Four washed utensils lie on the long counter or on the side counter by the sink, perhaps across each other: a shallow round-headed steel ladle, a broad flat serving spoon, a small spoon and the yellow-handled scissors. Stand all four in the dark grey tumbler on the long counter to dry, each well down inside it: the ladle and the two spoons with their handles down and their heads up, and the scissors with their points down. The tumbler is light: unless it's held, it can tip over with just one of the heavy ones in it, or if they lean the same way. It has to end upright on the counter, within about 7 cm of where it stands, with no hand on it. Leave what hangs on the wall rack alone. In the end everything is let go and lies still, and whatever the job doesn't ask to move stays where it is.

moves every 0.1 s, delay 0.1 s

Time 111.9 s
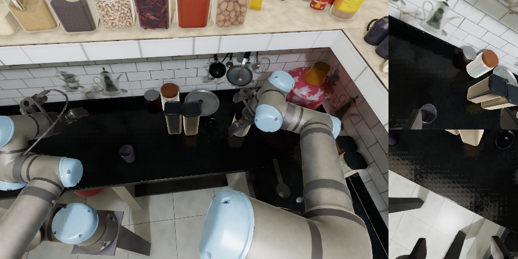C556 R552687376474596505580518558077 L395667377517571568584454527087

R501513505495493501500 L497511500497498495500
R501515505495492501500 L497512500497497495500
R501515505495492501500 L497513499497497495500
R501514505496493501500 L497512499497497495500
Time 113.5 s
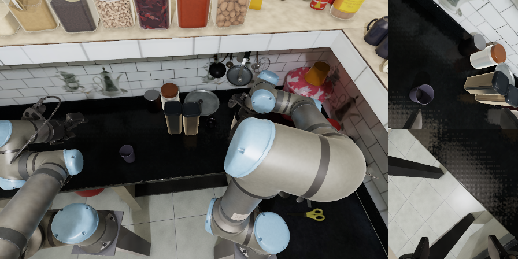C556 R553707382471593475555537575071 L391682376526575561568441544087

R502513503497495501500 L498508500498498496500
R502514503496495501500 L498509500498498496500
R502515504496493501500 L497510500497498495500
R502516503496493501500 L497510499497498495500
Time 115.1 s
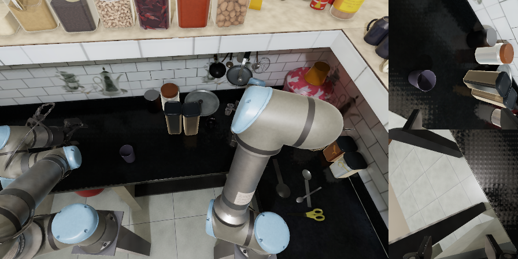C556 R557728385475584452531554578065 L388695376535576555551435557087

R505516500496494502500 L498508499498498496500
R504516500497495502500 L498509499498498496500
R505516501496495502500 L498509500498498495500
R504513500497496501500 L498507500499498496500
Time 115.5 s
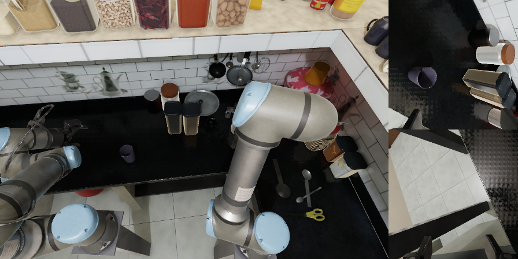C556 R558734385476581447524558578065 L388698376537575554546434560087

R505513500497495502500 L498507499498498496500
R505513499497495502500 L498506500499498497500
R507515499497495503500 L498508500498498496500
R507515498497495502500 L498508500499498496500
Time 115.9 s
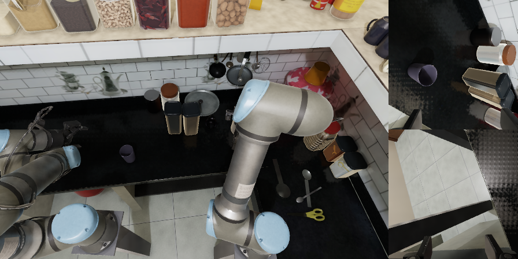C556 R560739384477578442517562577065 L387700375540575554541434562087

R507515498497495503500 L498509499498498496500
R507516499497495502500 L498508500498498496500
R506515499497496503500 L498508500498498496500
R507514498497496502495 L498507500499498496500
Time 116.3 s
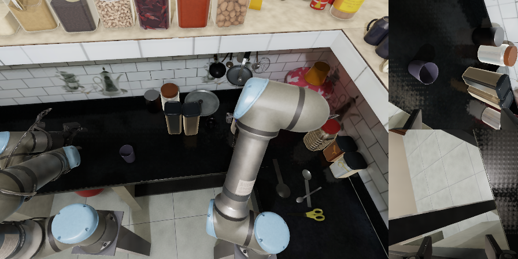C556 R562744384478576438511565575065 L387703375542574553537433564087

R509513497497496503495 L498507500499498496500
R510514496497496503495 L499507499498498496500
R510514497497496504500 L498507500498498496500
R509514497497496504500 L498507500499498497500
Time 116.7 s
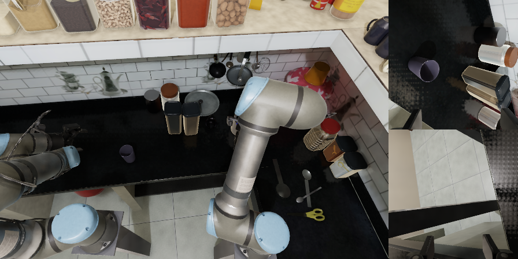C556 R565749382479572434505568573060 L386706375544573552532433567087

R509513497497495503500 L498508500499498497500
R509514496497496503500 L499508499499498496500
R507510498498497502500 L499506499499498497500
R509510497498498503500 L499505500499499497500
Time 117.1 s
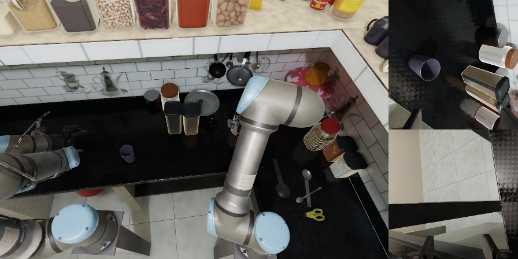C556 R568754381479569431498570571060 L385709375546572552527433569087

R510509496498497504500 L499506500499499497500
R513511495498497505500 L498507500498498496500
R512510495498497504500 L498507500498498496500
R513511495498497504500 L498507500498498497500
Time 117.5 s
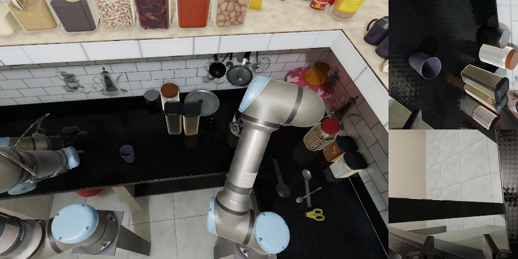C556 R571757379478566429492572569060 L385711375548571551523433571087

R512511495498497504500 L499507500499498497500
R513511496498497504500 L499507500499498497500
R511509496498498504500 L499507499499498496500
R512508496498498504500 L498507499499499496500
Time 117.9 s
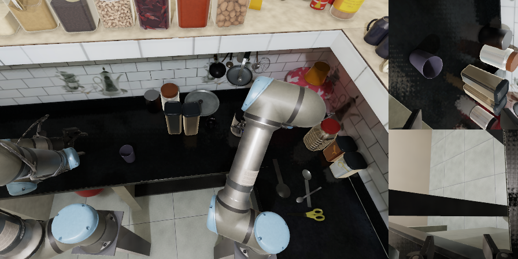C556 R575761377477564426486573567060 L385713375549570551519434572087

R513507495499499504500 L498506500499498496500
R514507494499499504500 L499506500499498497500
R514507494499499505500 L499507500499498497500
R514508493499498505500 L499507500499498497500
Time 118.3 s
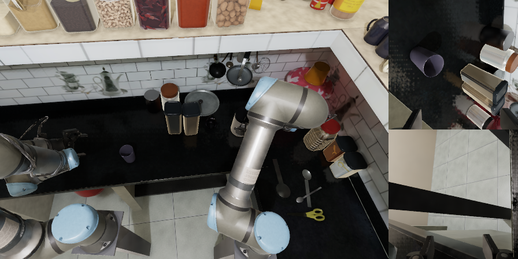C556 R580764375475562425481573566060 L384716374551569551515434574087

R515507494499498505500 L499508500498498496500
R515507494500499505500 L499506500498498496500
R513506494499499505500 L498506500499499497500
R513505494500500504494 L499506500499498497500
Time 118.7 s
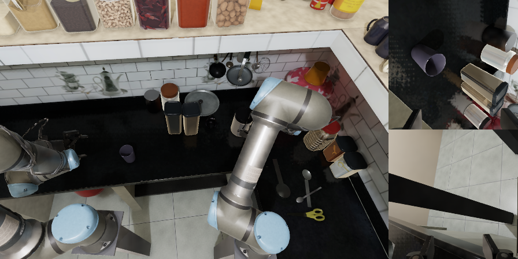C556 R584766373473560424475572565060 L384718374553568551510435576087

R513505494500500504494 L499507500499498497500
R515504494500500504494 L499507500499498496500
R515504494500500505500 L499507499499498496500
R515504493500500505500 L499507500499498496500
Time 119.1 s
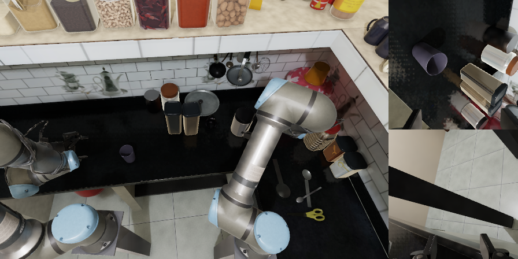C556 R589768371470558424471570565054 L384721374555566551506436577087

R516504494501501505500 L499507500499498496500
R515504493501500505500 L499507500499498496500
R514504494500500504500 L499506500499498497500
R513503493500500504500 L499506500499498497500
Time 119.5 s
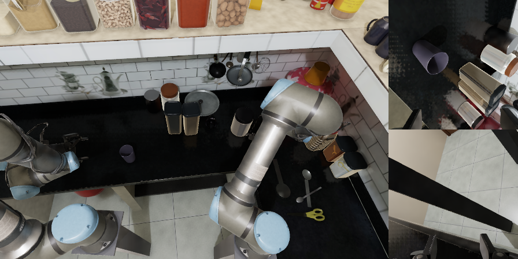C556 R594769368466557425467567566054 L384723374557564551501437578087

R514502494501501504500 L499507500499499497500
R515502493502502505500 L499507500499498496500
R515502493502502505500 L499507501498498496500
R515502493501502504500 L500507500498498496500
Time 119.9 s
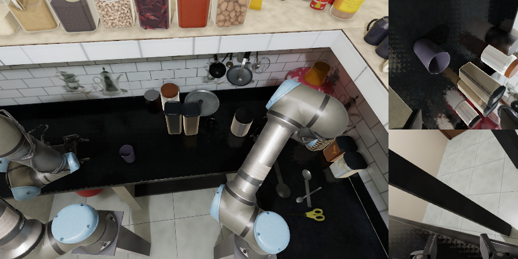C556 R599770366462556427465565568054 L384726374558563551497438579087

R515502493501501504500 L500507500499498497500
R515502493501501504500 L500507500499498497500
R514501494502501504500 L499506500499498497500
R514501494502501504500 L499506500498499496500
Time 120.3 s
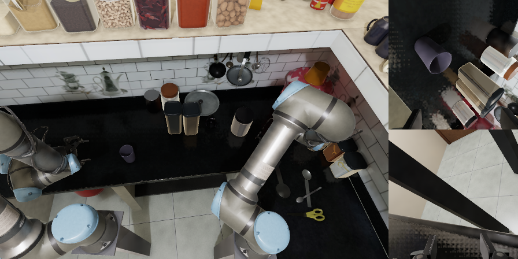C556 R604770363458556428463561570054 L384728374560561552493440580087

R514501493502502504500 L500507500499498496500
R515501493502502504500 L500507501499498496500
R515502492502502503500 L500507500499498497500
R515502492502502504500 L500507500498498497500
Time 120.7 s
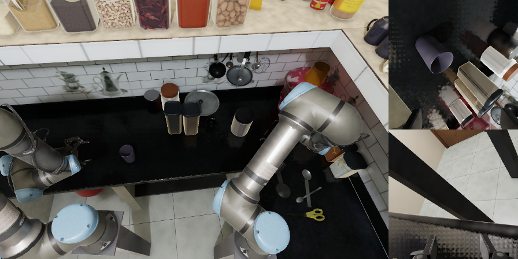C556 R609771361454556431462558572054 L384730374561560552488442581087

R515501492502502504500 L500508500498498497500
R515501493503502504500 L500507501499498496500
R513501494503502503500 L499506501499499496500
R513501494503502503500 L500506501499498496500
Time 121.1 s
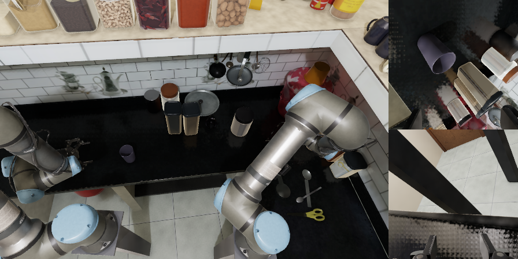C556 R614771358450556434461554575054 L384733374563558552484444581087

R514500493503502503500 L500507501498498497500
R515500493503502503500 L501507500498498497500
R515500492503503503500 L501507500498499497500
R515500493503503503500 L501507501499498496500
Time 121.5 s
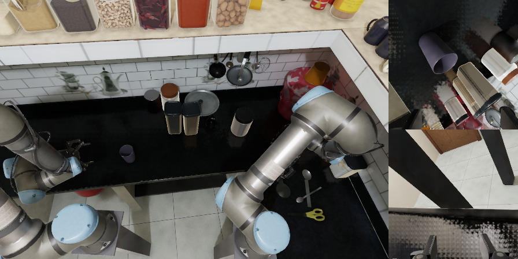C556 R618771355447556437461550577054 L384735374564557552481447582087

R515501493503503503500 L500508501499498496500
R515501493503502502500 L500507501499498496500
R514501494503502502500 L500506501498499497500
R513501493503502502500 L501507501498498497500
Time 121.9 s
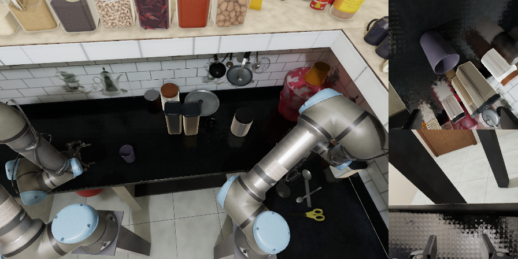C556 R624772352442557441462545581054 L384738374565555552476449583087

R513500492503502502500 L501507501498498497500
R515501492504503502500 L501508501498498496500
R515501492504503502500 L501507501498499496500
R515501492504503502500 L501508501498499496500
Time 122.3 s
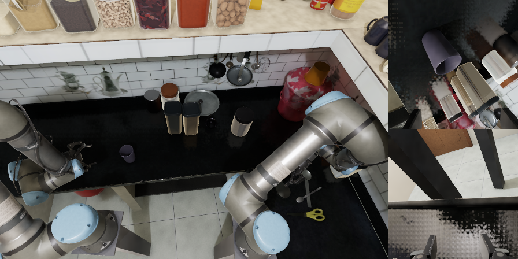C556 R629772349439557445463541584054 L385740375566554552473453584087

R514500492503503502500 L502507501498499497500
R514500492504503502500 L501507502498498497500
R513500493503502501500 L501506502499498497500
R513501493504502501500 L501507502499498497500
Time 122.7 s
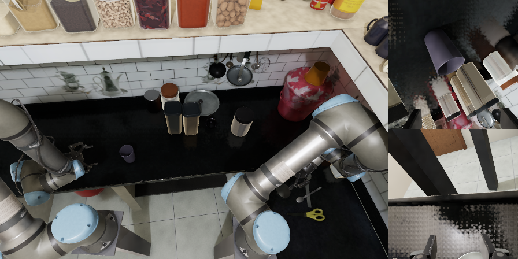C556 R633772346436558450465536587054 L385742375567552552469456584087

R513501492503502501500 L502507501498499497500
R515501491504503501500 L502508502497499497500
R514501491504503501500 L503508502497499496500
R515502491504503501500 L503508502498499496500
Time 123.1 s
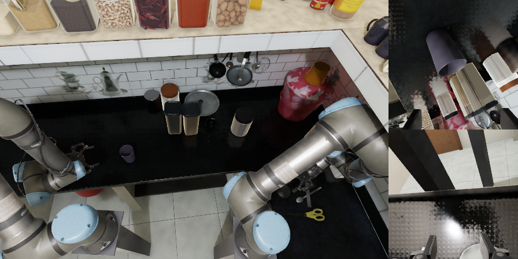C556 R638773343434560454468532589054 L386745375569551552466459585087

R514502491504503501500 L502508502498499497500
R514502491504503501500 L502508502498499497500
R513502492504503501500 L502507502498498497500
R512502492503502500500 L503507502498499497500
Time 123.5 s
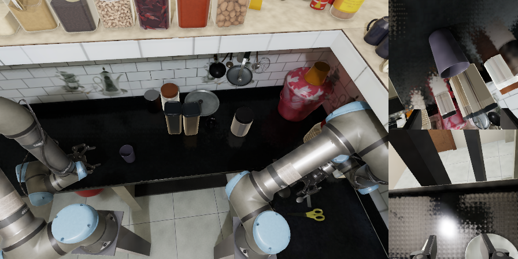C556 R643774340432561460471527592054 L387748376570550551464463586087

R513502492503502500500 L503507503498499497500
R514503491504503499500 L503508503497499497500
R514503490504503500500 L503508503497499497500
R513503490504503500500 L504508503497499497500
